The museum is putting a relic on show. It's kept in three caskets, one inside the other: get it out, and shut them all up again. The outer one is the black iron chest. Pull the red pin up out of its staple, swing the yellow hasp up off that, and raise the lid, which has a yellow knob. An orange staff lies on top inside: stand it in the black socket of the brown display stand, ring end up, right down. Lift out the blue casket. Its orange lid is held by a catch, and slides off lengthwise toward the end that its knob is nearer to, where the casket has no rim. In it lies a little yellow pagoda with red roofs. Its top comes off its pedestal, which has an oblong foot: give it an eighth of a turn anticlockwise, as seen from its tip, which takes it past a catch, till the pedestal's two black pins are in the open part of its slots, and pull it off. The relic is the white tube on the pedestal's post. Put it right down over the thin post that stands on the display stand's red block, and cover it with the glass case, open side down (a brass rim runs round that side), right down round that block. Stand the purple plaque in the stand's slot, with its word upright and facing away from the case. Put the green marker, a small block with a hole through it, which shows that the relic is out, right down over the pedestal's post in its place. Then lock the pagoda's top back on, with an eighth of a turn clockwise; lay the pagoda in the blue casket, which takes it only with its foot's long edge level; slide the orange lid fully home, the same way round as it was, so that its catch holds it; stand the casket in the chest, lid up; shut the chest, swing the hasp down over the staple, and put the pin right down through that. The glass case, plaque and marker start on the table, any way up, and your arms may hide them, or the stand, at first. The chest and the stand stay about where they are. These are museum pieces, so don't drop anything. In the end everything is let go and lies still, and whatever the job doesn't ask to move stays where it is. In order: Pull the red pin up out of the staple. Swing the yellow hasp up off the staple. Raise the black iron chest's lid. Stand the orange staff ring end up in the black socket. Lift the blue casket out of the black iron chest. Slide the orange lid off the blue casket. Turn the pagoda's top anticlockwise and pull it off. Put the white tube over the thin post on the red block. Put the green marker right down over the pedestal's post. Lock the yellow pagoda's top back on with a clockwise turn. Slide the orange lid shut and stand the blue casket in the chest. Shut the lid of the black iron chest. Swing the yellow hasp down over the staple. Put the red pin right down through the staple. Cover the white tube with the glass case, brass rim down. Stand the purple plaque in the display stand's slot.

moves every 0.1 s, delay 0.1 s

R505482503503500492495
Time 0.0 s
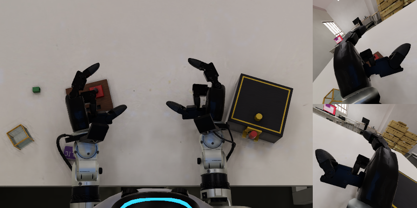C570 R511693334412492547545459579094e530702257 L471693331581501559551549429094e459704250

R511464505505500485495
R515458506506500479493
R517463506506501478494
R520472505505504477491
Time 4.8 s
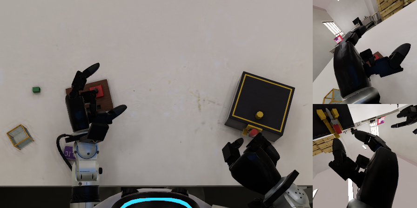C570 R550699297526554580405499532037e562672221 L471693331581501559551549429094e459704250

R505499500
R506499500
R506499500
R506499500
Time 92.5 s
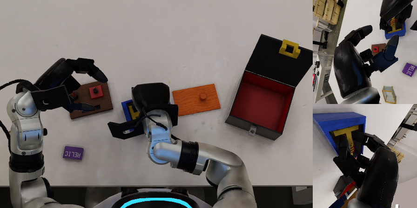C570 R487714322490599497465500594011e533690284 L465682322583550476467510406054e432689269

R500476500
R500467502503500500493
R500468501505498499493
R501472500506495498493
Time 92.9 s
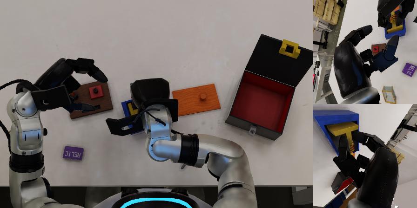C570 R487707321491599495464502593011e533686288 L465682322583550476467510406054e432689269

R502478500509490496493e508496502
R502482500512486495493e511499499
R502484501514483494493
R502484502515483494493
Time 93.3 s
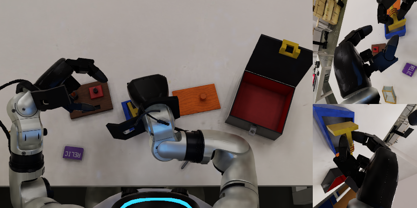C570 R488701321497600502453496588011e536683290 L465682322583550476467510406054e432689269

R500487500513482494493
R499487499513482494493
R499488499513481494493
R499488499513481495493
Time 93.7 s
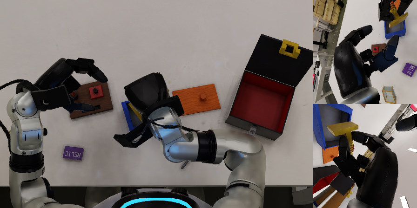C570 R489698320503599516435490575011e542681290 L465682322583550476467510406054e432689269

R499489499513481495493
R498488499513481495493
R498488499514481494493
R498489499513482494493
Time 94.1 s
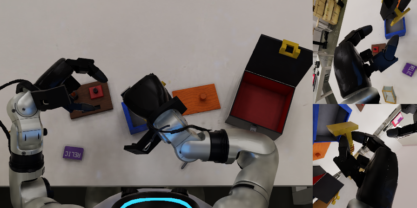C570 R490695320506595531419486557011e547678289 L465682322583550476467510406054e432689269

R499491498513482494493
R499491498513482495493
R499492499513481495493
R498492499513481495493
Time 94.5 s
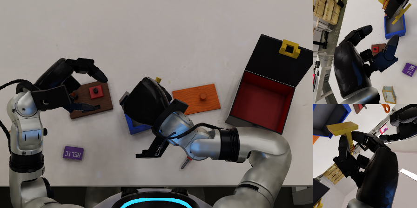C570 R491694319505589545408487537011e552674289 L465682322583550476467510406054e432689269

R499493499512481494493
R499493498512482494493
R499494498512482494494
R500495499513482494494
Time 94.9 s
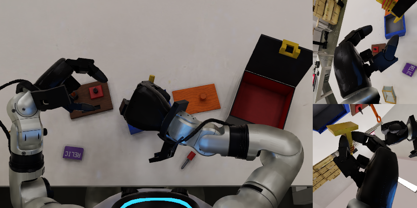C570 R491693318501582557401491514011e556669288 L465682322583550476467510406054e432689269

R501495500513482494494
R501495501513482494494
R501496501513482494494
R501497501513483494494
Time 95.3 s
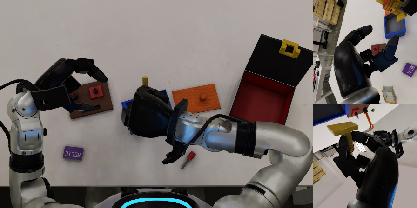C570 R491692317493574567400499490011e559665287 L465682322583550476467510406054e432689269

R502498501513483494494
R502498501513483494494
R502498502513483494494
R502499502513483494494
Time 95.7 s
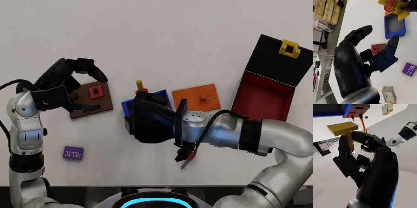C570 R491693316482565574405509469011e560662287 L465682322583550476467510406054e432689269

R503500502513483493494
R503500502513483493494
R503502502512484493494
R503504503512484494494
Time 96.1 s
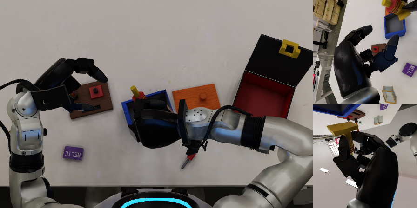C570 R492694315470556577415522451011e561660287 L465682322583550476467510406054e432689269

R502502504509490496494
R502498504505496499494
R501496504
R501495504
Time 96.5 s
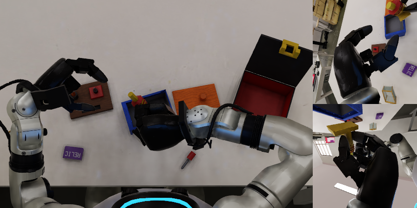C570 R492696315464552577423530444011e561660287 L465682322583550476467510406054e432689269

R501495504
R501496504
R500496504
R500496503
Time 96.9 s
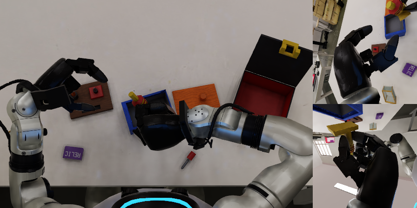C570 R492696315464552577423530444011e561659287 L465682322583550476467510406054e432689269

R500497502
R499498501
hold
hold
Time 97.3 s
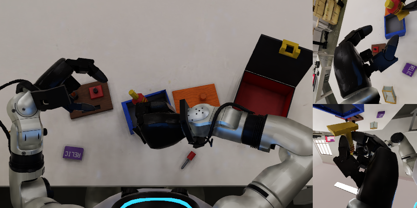C570 R492695316464551578422530445011e561659287 L465682322583550476467510406054e432689270

hold
L506500502501508499493
L512499504502516497493
L517500504502522495489
L518501503501523494491
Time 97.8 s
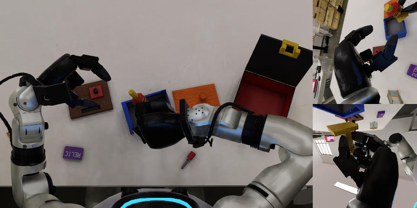C570 R492695316464551578422530444011e561659287 L467681324581549469457513410049e433688273

L518501503501523494488
L518501503502523494491
L516501503502521494488
L513501502501518495491
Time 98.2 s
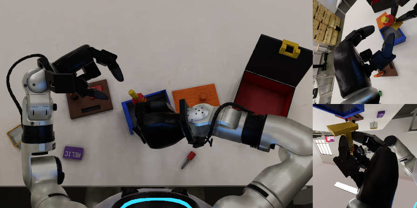C570 R492695316464551578422530445011e561659287 L474681325573545449436519425037e438686281

L511500501501515496494
L507500500500510497500
L506500500501509497500
L507499500501510497500
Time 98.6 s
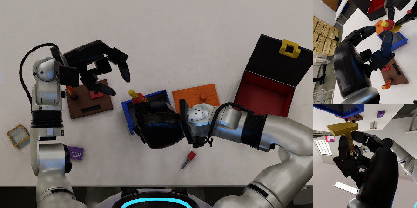C570 R492695316464551578422530445011e561659287 L477681326566543439426522436031e442682287

L509498501501511497500
L509499501501511497500
L507499501501509497500
L504500500501505498500
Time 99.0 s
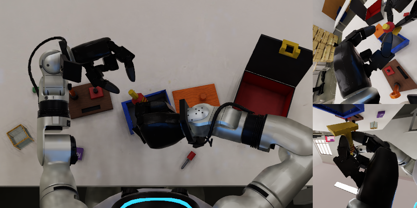C570 R492695316464551578422530445011e561659287 L480681327560542432420525445031e446679291

hold
L501498499
L501498499
L501498499
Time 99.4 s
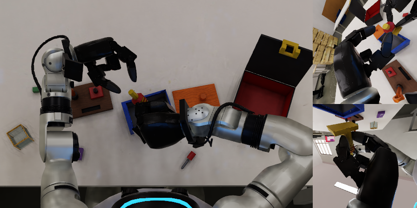C570 R492695316464551578422530445011e561659287 L480681327559542431419526447031e447678292

L501498499
hold
hold
hold
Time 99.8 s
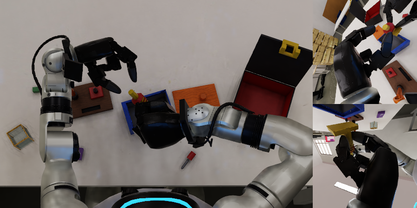C570 R492695316464551578422530445011e561659287 L481681327559541431419527448031e447678292

hold
L502503497499500498500
L504506494498499497500
L505508493497499496500
L505507494497499497500
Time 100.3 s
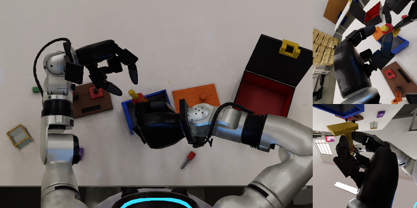C570 R492695316464551578422530445011e561659287 L481682326560539430420528447031e447680291

L503504497498499498500
L503504496
L504504495
L505505494
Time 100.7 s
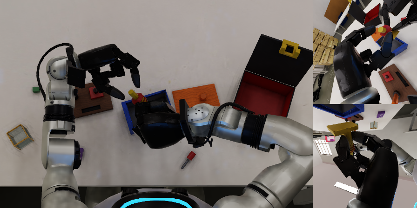C570 R492695316464551578422530445011e561659287 L483683324561537430421528446031e447683289

L505504495
L503503497499500500472
L502503499499499500472
L501503500499499500483
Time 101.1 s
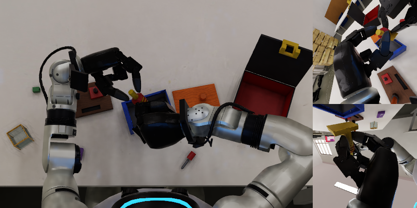C570 R492695316464551578422530445011e561659287 L484684323561537430421529446016e447684287

L500503500500499500493
L500503500499500500493
L500503500499500500494
L500503500
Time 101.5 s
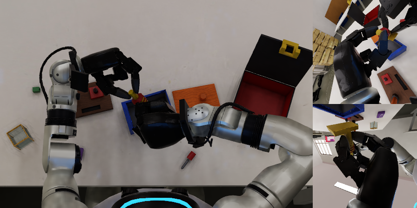C570 R492695316464551578422530445011e561659287 L484684323561536430421529446011e447685287

hold
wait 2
L500501500497493503494
L500501499493487505494
L500501499491484507494
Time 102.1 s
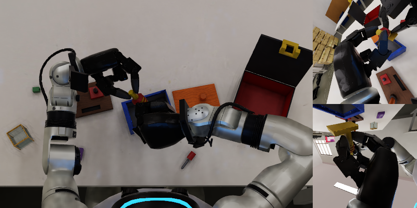C570 R492695316464551578423530444011e561659287 L484684323565534431424528442011e446686286

L501500500491483507494
L501501500491483507494
L500501499491483507494
L500501500490483508494
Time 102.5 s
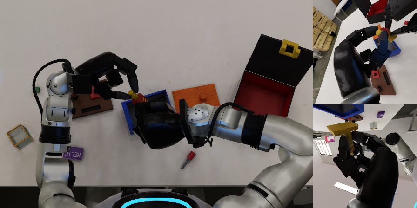C570 R492695316464551578422530444011e561659287 L484684322576530442436516425011e443690280

L500501500490482508494
L500502500490482508494
L500502499490482507494
L499502499490482507494
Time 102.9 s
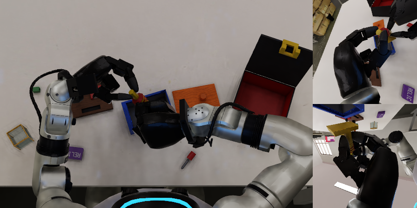C570 R492695316464551578422530445011e561659287 L484684322584530455452502412011e441691277

L499502500490482507494
L498502500492484506494
L498502500494487505494
L497501501497492504494
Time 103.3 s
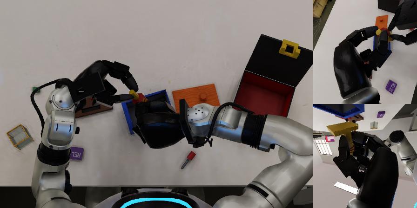C570 R492695316464551578422530445011e561659287 L484684322590530468470490405011e441692276

L497499502498496503494
L496497503
L494495503
L494496503
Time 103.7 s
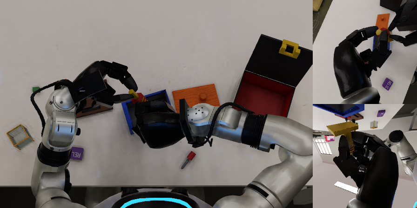C570 R492694316463550578422529445011e561659287 L484683322590531470473487405011e440691277

R501502500 L495497503
R501502499 L496498503
R501502500 L496499503
L497499503
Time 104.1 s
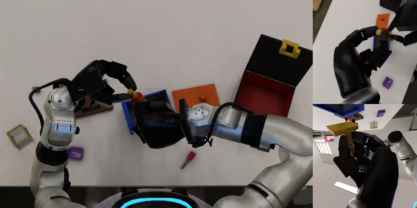C570 R492695316463550578422529444011e561659287 L483683322590531470473486405010e440690277

L497499503
L497500503
L497500502
L498500502
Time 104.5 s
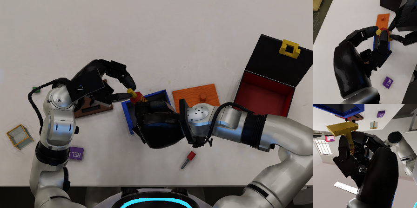C570 R492695316464551578422530445011e561659287 L483682322590532470473486405010e440690277

L499501502
L499501501
hold
hold
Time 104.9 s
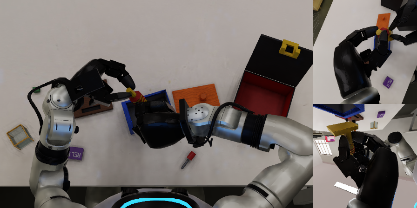C570 R492695316464551578422530445011e561659287 L483682323590532471474486404010e440690278

L495491503
L490482505
L488478506
L489479505
L488491494502502504494
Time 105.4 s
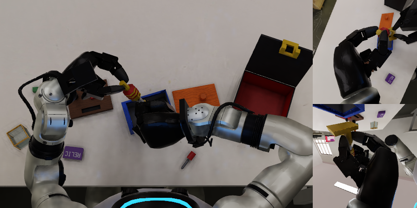C570 R492695316464551578422530445011e561659287 L479677325590535474477487404010e437686280

L487501483505504510494
L487514476509505515494
L487522475511505516494
L493517483508504511494
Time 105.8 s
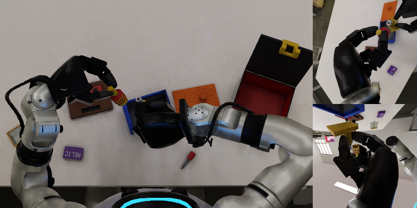C570 R492695316464551578422530445011e561659287 L473679320584548475477489403010e432685276

L492518487508503511494
L491523487509503512494
L489527485508503513494
L491527487509503512494
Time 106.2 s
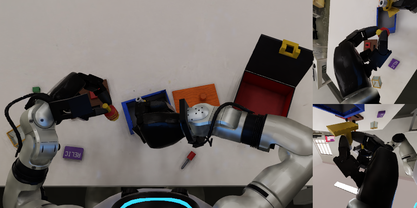C570 R492695316464551578422530445011e561659287 L469688315575561477476493403010e429688266

L492526489508502510494
L493525490507502509494
L495520492506503507494
L497514494505502505494
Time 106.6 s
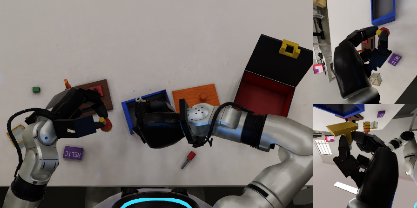C570 R492695316464551578422530445011e561659287 L465698311567572481475497403010e428690257

L498512496503501503494
L498512497
L499512498501501501494
L500511498
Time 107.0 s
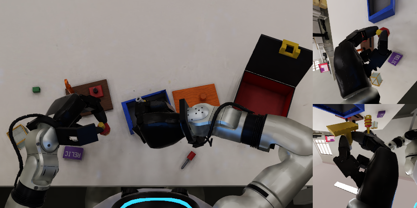C570 R492695316464551578422530445011e561659287 L464702310563575483475500403010e428690253

L500509498500501501494
L500509497
L500509497500500501494
L500508497
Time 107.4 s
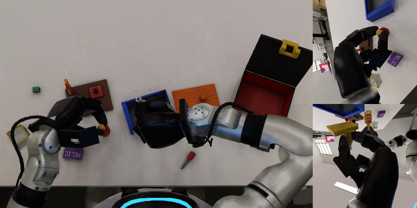C570 R492695316464551578422530445011e561659287 L464705310562577483474500403010e428691251

L500505497
L500503498
L501501498
L501501498
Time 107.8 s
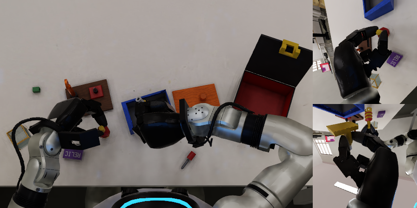C570 R492695316464551578422530445011e561659287 L464707309561577484474500403010e428691250

L501501498
L501500498
hold
hold
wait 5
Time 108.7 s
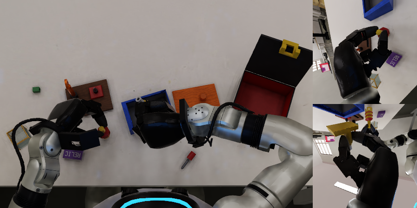C570 R492695316464551578422530445011e561659287 L464707309562577484474500403010e428691250

L500503500499501500494
L500506501498501499494
L500508501496500499494
L500508502495500499494
L501505501497500499494
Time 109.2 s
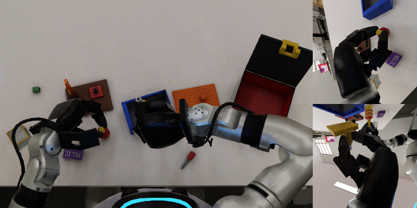C570 R492695316464551578422530445011e561659287 L464708309562577482474498403010e428691250

L500503501
L501502500
hold
hold
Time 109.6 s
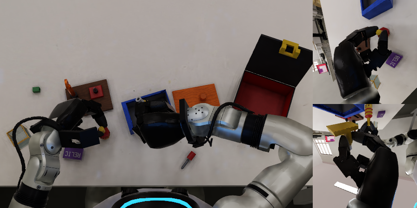C570 R492695316464551578422530445011e561659287 L463709310562576481474497403010e429691251

hold
L501501499499500500521
L501501499499500500521
L501501499499500500514
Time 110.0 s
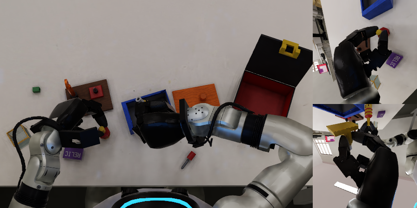C570 R492695316464551578422530445011e561659287 L464709310562576481474497403013e429691251

L500499500500500500510
L500499500500500500508
L500499500500500500507
L500499500500500500506
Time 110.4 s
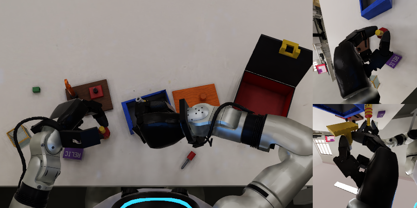C570 R492695316464551578422530445011e561659287 L464710309562576480474496403019e429691251

L500499500500500500506
L494486502500500500506
L488473504501500500505
L494458508505504502505
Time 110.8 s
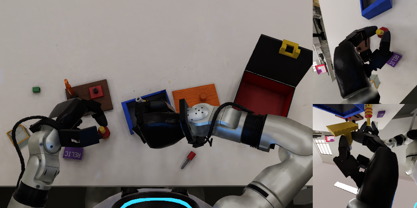C570 R492695316464551578422530445011e561659287 L463707310562576480474495404020e428690252

L504451511509507503505
L514452512512511505505
L518458511513512506505
L520466511513513507505
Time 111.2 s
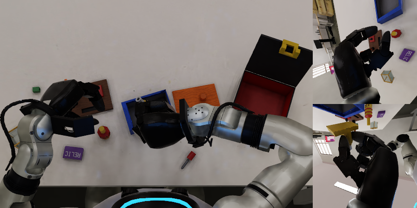C570 R492695316464551578422530445011e561659287 L465690314556581484464506407020e425685261

L521472510513513508505
L520479509514513508505
L518483509515512509505
L516489510516511509505
